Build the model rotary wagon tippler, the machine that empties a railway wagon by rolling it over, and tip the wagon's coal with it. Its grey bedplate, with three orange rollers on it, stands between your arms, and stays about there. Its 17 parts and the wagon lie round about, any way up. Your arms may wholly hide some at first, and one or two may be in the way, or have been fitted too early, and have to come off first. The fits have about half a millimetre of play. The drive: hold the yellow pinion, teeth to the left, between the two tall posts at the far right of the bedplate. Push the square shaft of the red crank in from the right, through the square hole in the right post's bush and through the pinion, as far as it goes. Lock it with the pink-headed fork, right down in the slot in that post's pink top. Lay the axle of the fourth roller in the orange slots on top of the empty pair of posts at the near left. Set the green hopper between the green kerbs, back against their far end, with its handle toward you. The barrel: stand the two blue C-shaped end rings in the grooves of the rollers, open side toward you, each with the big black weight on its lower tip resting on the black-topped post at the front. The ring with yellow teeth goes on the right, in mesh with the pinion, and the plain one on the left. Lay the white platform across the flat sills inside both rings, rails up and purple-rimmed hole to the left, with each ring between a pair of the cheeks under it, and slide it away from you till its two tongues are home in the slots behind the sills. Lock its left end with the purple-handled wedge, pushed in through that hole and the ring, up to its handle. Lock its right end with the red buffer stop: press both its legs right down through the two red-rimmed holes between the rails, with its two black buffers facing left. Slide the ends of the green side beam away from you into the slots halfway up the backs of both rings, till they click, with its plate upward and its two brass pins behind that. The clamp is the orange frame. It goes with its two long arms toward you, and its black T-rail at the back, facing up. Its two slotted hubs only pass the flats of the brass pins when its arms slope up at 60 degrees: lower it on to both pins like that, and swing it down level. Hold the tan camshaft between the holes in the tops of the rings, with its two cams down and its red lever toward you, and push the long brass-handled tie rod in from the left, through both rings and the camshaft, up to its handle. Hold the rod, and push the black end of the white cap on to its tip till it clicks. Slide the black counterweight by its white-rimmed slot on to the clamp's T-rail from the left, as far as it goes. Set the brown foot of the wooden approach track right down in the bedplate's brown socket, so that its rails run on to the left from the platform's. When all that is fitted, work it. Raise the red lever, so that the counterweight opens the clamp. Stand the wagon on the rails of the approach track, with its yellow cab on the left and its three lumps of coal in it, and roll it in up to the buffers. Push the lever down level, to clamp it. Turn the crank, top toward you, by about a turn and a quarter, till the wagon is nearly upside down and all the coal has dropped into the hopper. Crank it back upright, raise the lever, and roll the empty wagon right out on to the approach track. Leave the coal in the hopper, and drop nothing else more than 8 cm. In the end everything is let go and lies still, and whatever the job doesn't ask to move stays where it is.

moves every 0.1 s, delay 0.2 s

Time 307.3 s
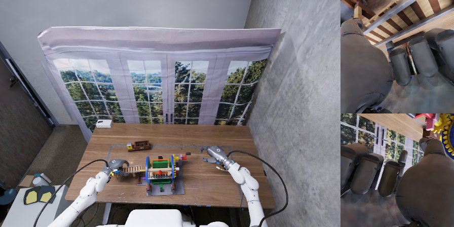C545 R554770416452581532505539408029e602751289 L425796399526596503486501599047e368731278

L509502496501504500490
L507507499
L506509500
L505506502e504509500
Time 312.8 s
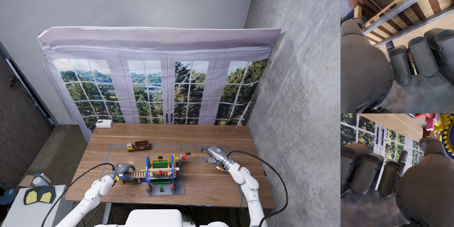C545 R554770416452581532505539408029e602751289 L433805396526597500494501600047e371738279

L499502500
L499502500
L499502499
L499501500
L499502500
L499502500
L499503500
L499503500
L500503500
L500503500
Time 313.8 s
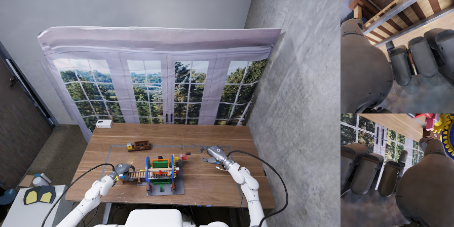C545 R554770416452581532505539408029e602751289 L433806396526597500494502600047e371738279

L500503500
L500503500
L500502500
L500502500
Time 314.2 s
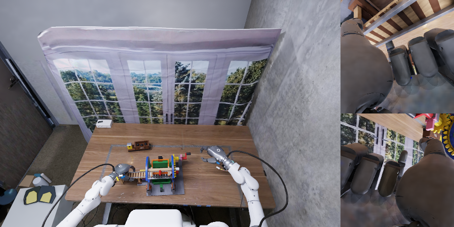C545 R554770416452581532505539408029e602751289 L432807396526597500494501600047e371738279

L500502499
L500502499
L500502500
L500502500
L500502499
L500502499
L500502500
L500502500
L500502499
L500502499
L500502499
L500502500500499500523
L500502500500499500523
L500502499500500500520
hold
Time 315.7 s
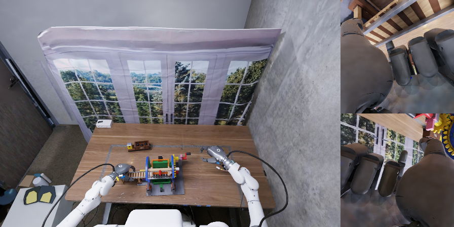C545 R554770416452581532505539408029e602751289 L432807396526597500493501600054e371738279

hold
hold
hold
hold
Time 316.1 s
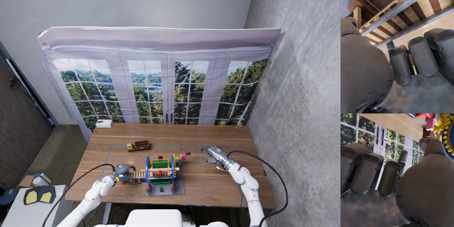C545 R554770416452581532505539408029e602751289 L432807396526597500494501600064e371738279

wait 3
R489485494503497496470 L495483500
R477470487506495492470 L491467500
R472471483508493491500 L493472518501499501500
R473483483508493491500 L496487532501499502500
R476492484507494492500 L498495535
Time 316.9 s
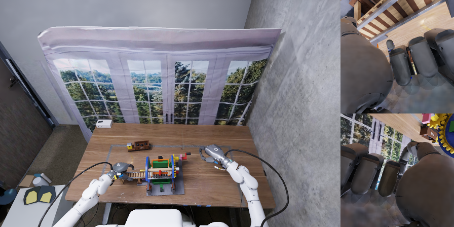C545 R549763413456583534511543411000e603750288 L431800396526597500493502600064e370735279

R476492485507494493500 L499498535500499502517
R476494486507494492500 L500501537500499502517
R475494485507494492500 L501501538500499502508
R483495490504496495500 L501500526
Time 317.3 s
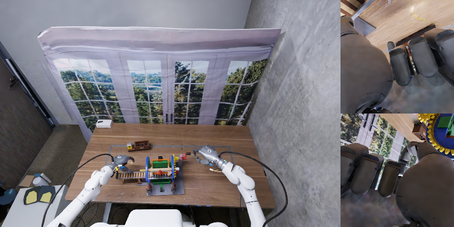C545 R539760407462584539524550417000e603749285 L429798410524597501492501600076e371738289

R484497490504496496500 L502500526500500502500
R481499489506495493500 L501502532
R475498485507494492500 L501500538500499502500
R482498489504496495500 L500499527
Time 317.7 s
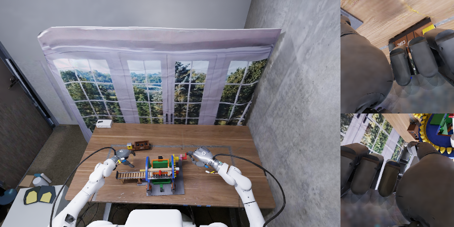C545 R532758403467584543534553423000e603749284 L429799421521598501491501600081e375742300

R482499489504496496500 L501499526
R480501488505495494500 L500501532500500502500
R474500484506493493500 L500500538
R482500489504495495500 L501499526
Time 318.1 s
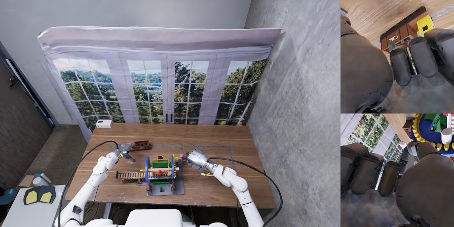C545 R524758398472583548544555429000e603750284 L429799433519598501490501600081e380745310

R482500489505495495500e496505502 L500500526500499502500
R479501488506495493500e496505502 L500502532500499503500
R474501485506494493500 L502500538
R482500490504496495500 L500499526
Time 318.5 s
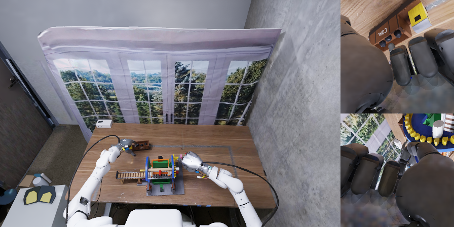C545 R517759394476582552553556436000e602750284 L429800445517599501489501599081e385745321

R483501490504496495500 L499499527500499502500
R480503489506495493500 L499501533500499503500
R475504485507494492500 L501499539
R482502489505495495500 L499498527
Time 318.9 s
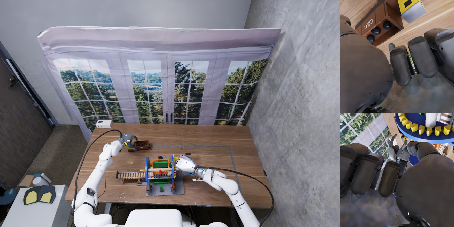C545 R509759389479580556562555444000e601751285 L429801457515599501489501599081e392743331

R479504487505495494500 L498498511
R474509485507493491500 L499500502
R473507483506493493500
R475510485506494493500
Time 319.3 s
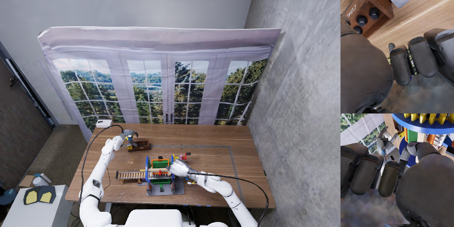C545 R501762385483577561571553453000e601752287 L429800465514599501488500599081e398740340

R473514484507493492500
R473512483506493493500
R477517485505494494500 L501499501
R481521489505495495500 L501498501
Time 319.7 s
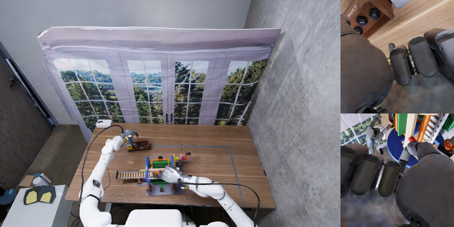C545 R491767379486573567580548464000e599754290 L429801465514599501488500599081e398740340

R484521489503496496500
R487517490502497497500
R491510493502498498500
R494507500
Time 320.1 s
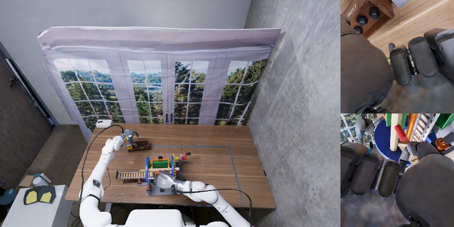C545 R485775375488569571585544472000e596757290 L429800466514599501488500599081e398740340

R497507505
R499507507
R500506506
R499505506
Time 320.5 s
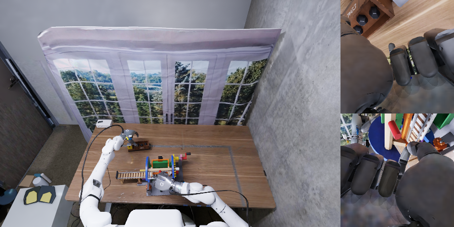C545 R483778375488569572586543474000e595758290 L429800466514599501488500599081e398740340

R499506507
R499506506
R499505505
R500502503
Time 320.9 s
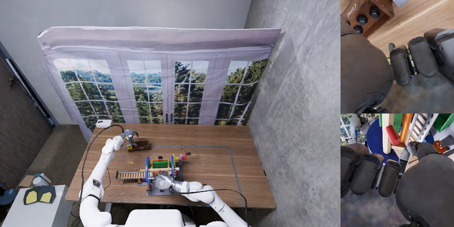C545 R482780378487569572586543474000e594759291 L429800466514599501488500599081e398740340

hold
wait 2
R500500505
R500500509
R500500510
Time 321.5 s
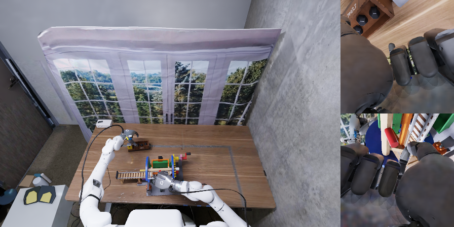C545 R482781379488569572586543474000e593759292 L429800466514599501488500599081e398740340

R499500509
R499499508
R499497507
R500494503
